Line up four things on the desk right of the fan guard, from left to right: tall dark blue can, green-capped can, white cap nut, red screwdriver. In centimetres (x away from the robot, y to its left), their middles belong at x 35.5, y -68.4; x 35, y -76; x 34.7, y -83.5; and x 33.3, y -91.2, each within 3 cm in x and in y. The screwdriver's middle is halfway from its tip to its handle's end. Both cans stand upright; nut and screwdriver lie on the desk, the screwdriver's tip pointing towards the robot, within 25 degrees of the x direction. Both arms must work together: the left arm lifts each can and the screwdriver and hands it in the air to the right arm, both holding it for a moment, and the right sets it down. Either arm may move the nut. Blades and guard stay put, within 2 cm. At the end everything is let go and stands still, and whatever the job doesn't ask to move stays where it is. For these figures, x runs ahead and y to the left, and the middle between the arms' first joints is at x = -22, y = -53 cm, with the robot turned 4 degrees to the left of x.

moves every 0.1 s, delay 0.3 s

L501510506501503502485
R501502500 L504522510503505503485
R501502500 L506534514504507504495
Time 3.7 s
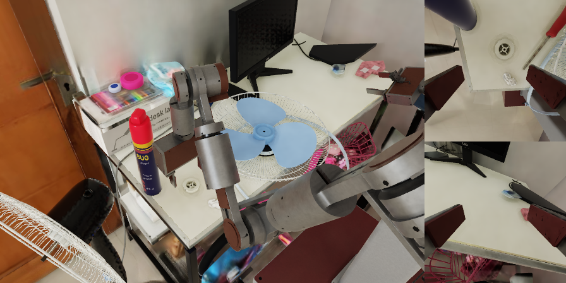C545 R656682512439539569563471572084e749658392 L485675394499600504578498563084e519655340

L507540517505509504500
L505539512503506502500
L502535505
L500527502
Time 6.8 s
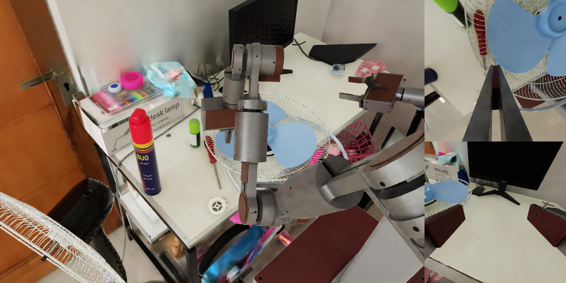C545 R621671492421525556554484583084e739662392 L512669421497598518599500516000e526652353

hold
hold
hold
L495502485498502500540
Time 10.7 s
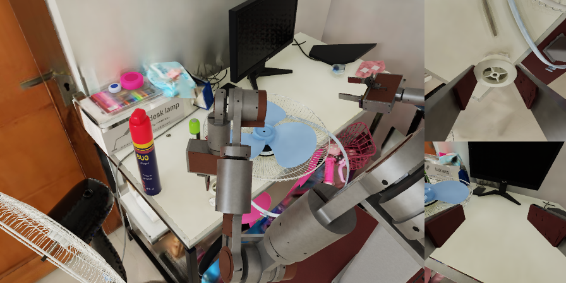C545 R618671490420524556553484583084e737662391 L507679393499600502598501482046e515656331

R464490479504496503500 L529479552498506501490
R461490478504496503500 L532484552499505500490e506471546
R460490478503496503500 L533490552499505500490e506471541
R460490478503497503500 L533493551499506501490
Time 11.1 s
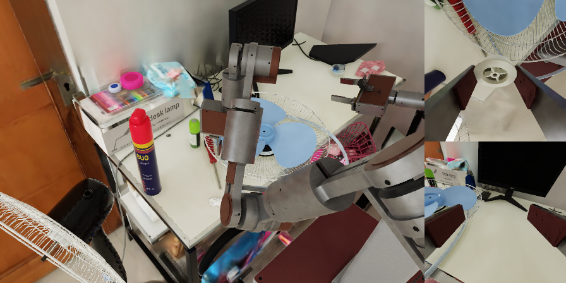C545 R606668482418520553550482585084e732663390 L517667414499600499597501474046e517646354

R460490478504497503500 L535495551499505501490
R459490478503496502500 L536496551498505501490
R460491479503496502500 L536496551498505501490e516461538
R460491479503497503500 L536495551499505501490e515456537
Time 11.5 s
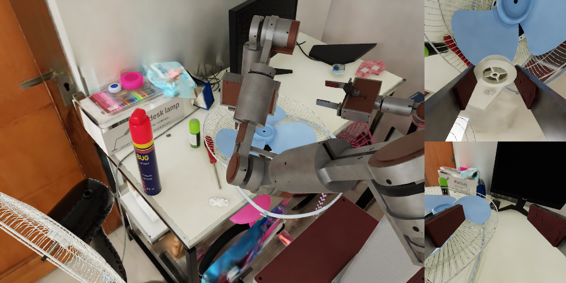C545 R592665473415515550547480586084e724664389 L529665433499600498595500468046e521635369

R466493482503497502500 L531495547499505501490
R471493485502498502500 L530495543499505501490
R478495490502499502500 L524496533500503500490
R484496492 L517497523500502500490e510467516
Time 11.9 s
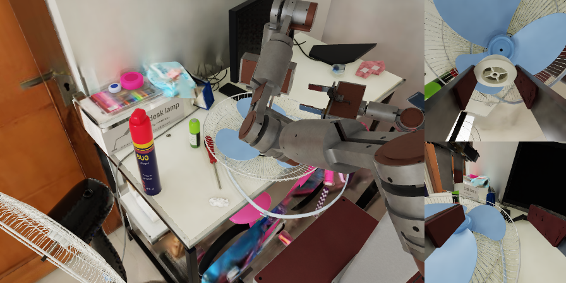C545 R574661463411509545542478588084e714664390 L544664457497600495592501461046e529619386

R492499496 L508498511e500478508
R498499499 L501497503
hold
hold
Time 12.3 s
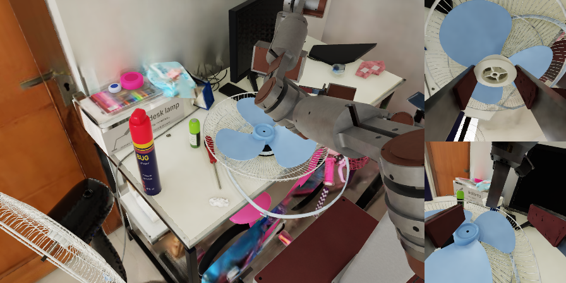C545 R568660460411507545542477588084e709664390 L551663467497600494590501457046e536608394

hold
R486499506500499500488
R472499513499499499488
R466499517499500499495
R465499517
R471499515
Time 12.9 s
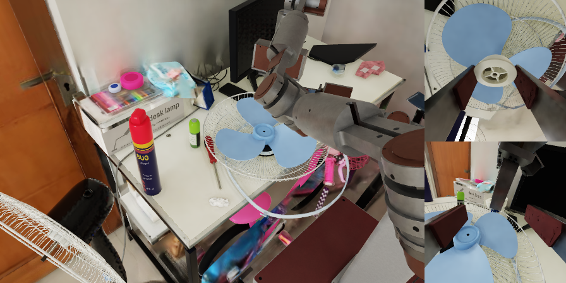C545 R563660461411507544542477588075e705664392 L551662467496600494590501457046e536606395

R477500512
R488500506e491502512
R497499502e499502506
hold
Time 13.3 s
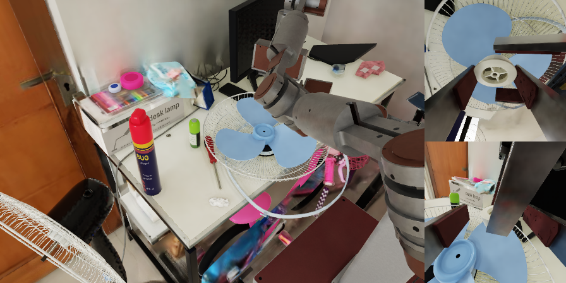C545 R550660467411509544541477588072e692664396 L551662467496600494590501457046e536606395

hold
hold
R500500500500500500460
R500500500500500500460
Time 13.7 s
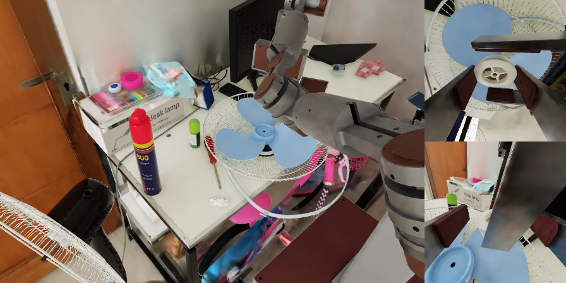C545 R548660468411508544542477588072e690664399 L551662467496600494590501457046e536606395

R500500500500500500460
R500500500500500500460
R500500500500500500460
R500500500500500500460
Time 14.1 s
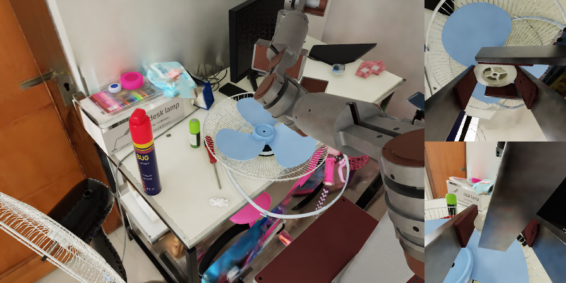C545 R548660469411508545542477588047e690664399 L551662467496600494590501457046e536606395

hold
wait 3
L500500500500500500514
R500499500 L500500500500500500512
L500485501500500500510
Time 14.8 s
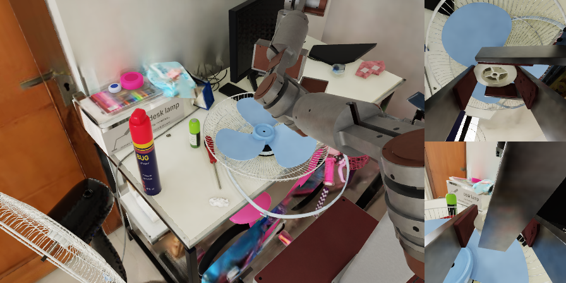C545 R548660469411508545542477588047e690664399 L551662467496600494590501457046e536606395

L499470501
R509500495 L484477490509500495500
R518499490 L470491479518499491500
R529501493e527504492 L457509469521498490500
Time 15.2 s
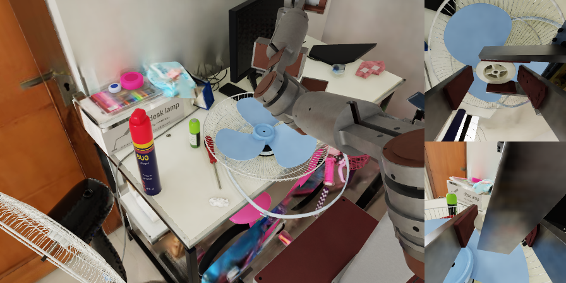C545 R548660468411508545542477588047e691664398 L551657467496600494590501457058e531608391

R536502499499502500490e532504492 L458515468522499489500
R537507514498503499490 L457518467521499489500
R535510527497504499490 L458517467522498489500
R535511533496505500490 L458516467522498489500
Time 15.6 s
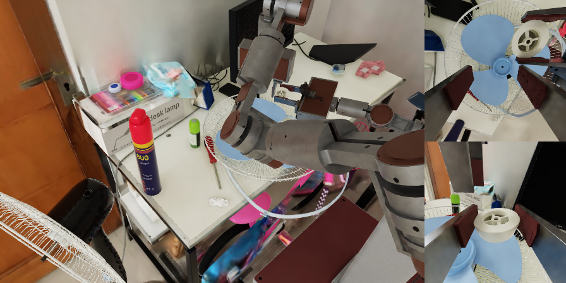C545 R557659466411508545542478588047e697665396 L540655459509597521590501457058e515622375

R534510533496505500490 L459517467522498489500
R534510533496505499490 L460516466522497489500
R534510533496505499490 L460515464521496489500
R534511533496505500490 L461513463521493489500
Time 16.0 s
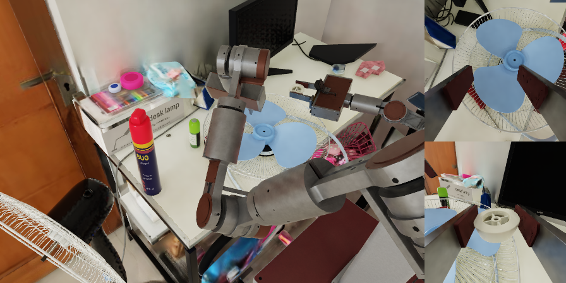C545 R571662477414511550547481586047e707667398 L523661446522582553591502459058e505644339

R534511533496505500490 L463512463521491490500
R533512533496504500490 L466510461521489491500
R532513533496504500490e519505517 L467508460521487492500
R532514534497505500490 L470505460520484493500
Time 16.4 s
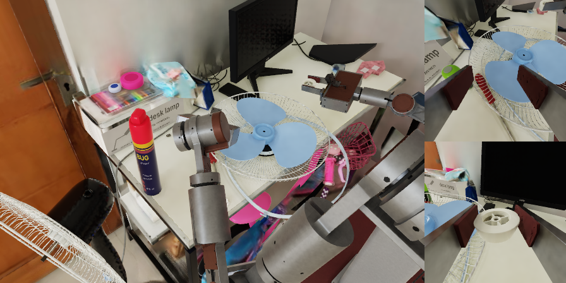C545 R585667492418514555554486583047e713669402 L507665432528556578594502466058e512657303

R531515534497505500490 L472503460519482494500
R530518534496505500490 L474500460517480496500
R529520534495505500490 L473496459516478497500
R526523533496505500490 L468491460514479499500
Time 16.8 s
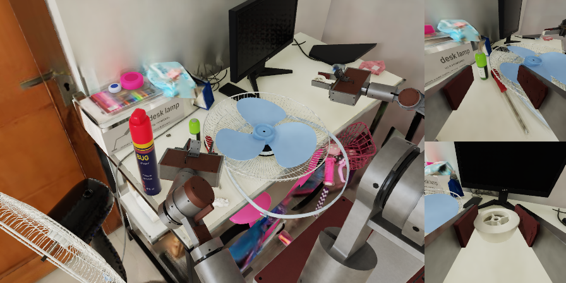C545 R600673507422518560560492580047e721671409 L492666413510522597599502489058e536665280

R524524532496505501490 L463488460513479500500
R520523528496504501490 L460483465509482501500e535505512
R516521523497504500490 L460482470505485500500
R510516517498503500490 L468484480502490500500
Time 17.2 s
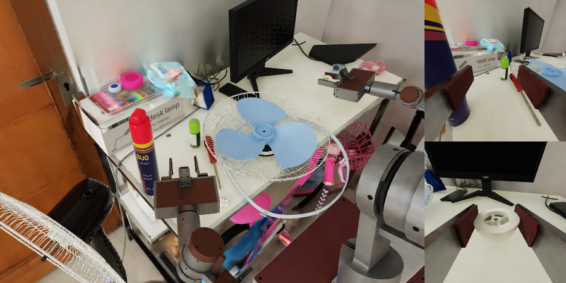C545 R609682520426522564564497576046e725672415 L480664398483503599599501517058e558668275

R506512512 L477488487500494500500
R503506506 L488493494e499501505
R501502502 L497498499e502502506
hold
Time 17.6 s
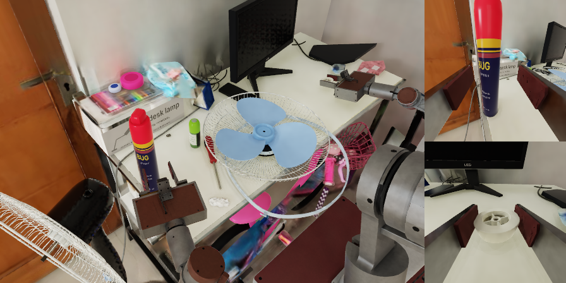C545 R615690529429524566568500573046e728672421 L465657386464497593593500536058e565669278

hold
hold
R500503500 L498501511502498501526
R500507500 L497502522503496501526
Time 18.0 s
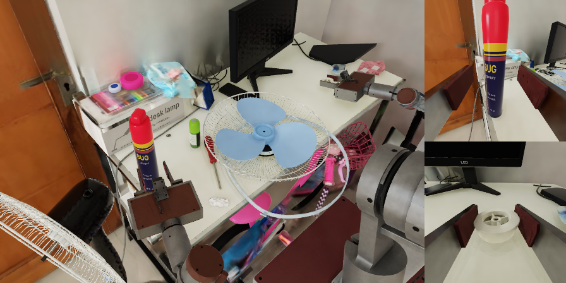C545 R615691530429524566568500573046e729672423 L464656385463497593593501537058e565670280

R500508500 L490499529501499499509
R500508500 L484495531498503499500
R501508500 L485495529498503501500
R501508500 L489497526e487503527
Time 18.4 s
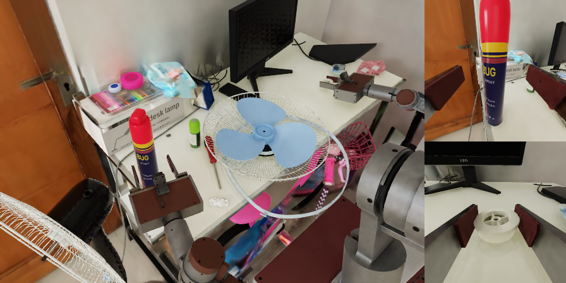C545 R615693530429524566568500573046e730672424 L462657393461495592592499539083e563671286

R500508500 L492498521e495503527
R500508500 L494498519
R500505500 L496499511
R500502500 L499499503
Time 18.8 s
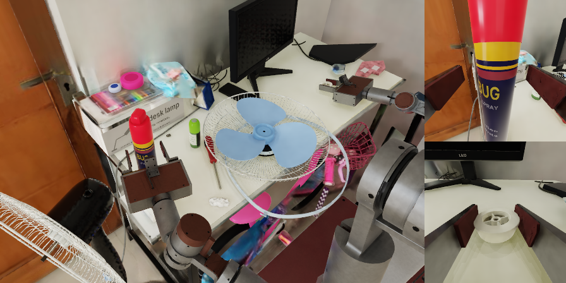C545 R615696530429524567569500573046e732672426 L457655404463496593593501537083e556672293

hold
hold
R500501500499500500538 L500500500500500500460
R500501500499500500538 L500500500500500500460
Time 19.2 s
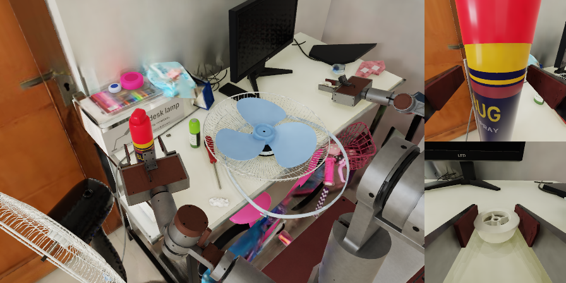C545 R615696530429523567569500573046e732673427 L456655406464496593593501536083e554672297

R500501500500500500531 L500500500500500500460
R500501500500500500507 L500500500500500500460
L500500500500500500460
L500500500500500500460
